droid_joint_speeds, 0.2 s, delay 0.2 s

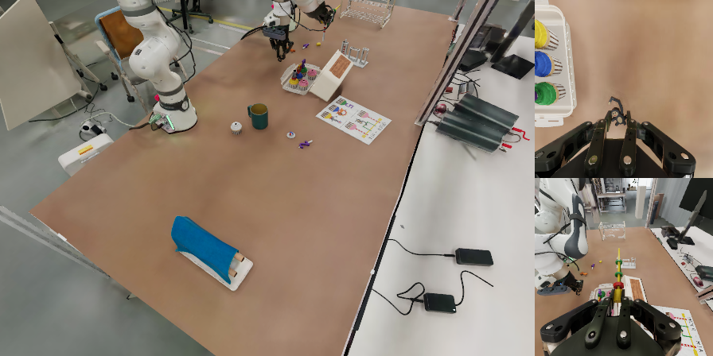R joints 15 -2 19 -120 59 137 -89, 473 -64 365, 7 75 -66, 100 -9 0, 17. L joints 14 40 -75 -143 61 135 -18, 185 120 53, -2 0 -100, -100 -1 2, 33. Camera 861 -1148 858, -32 50 -81, 86 50 -3

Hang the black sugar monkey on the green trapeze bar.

[0.00, 0.00, 0.00, 0.00, 0.00, 0.00, 0.00, 1.00, 0.09, -0.01, -0.11, 0.00, -0.05, -0.04, 0.03, 0.63]
